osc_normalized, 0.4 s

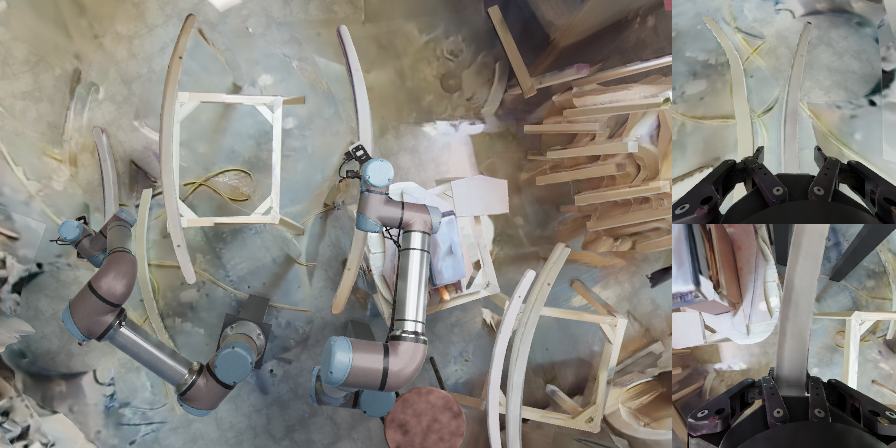R 654 -16 643, 0 -1 -100, -27 96 -1, 45. L 124 883 151, -27 -4 -96, -14 99 0, 80. Camera 587 156 2285, -7 -7 -100, 26 -96 5

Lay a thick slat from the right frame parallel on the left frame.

[0.005, 0.681, -0.324, 0.004, 0.001, -0.027, 0.91, -0.003, 0.001, -0.006, 0.000, 0.000, 0.000, -0.83]
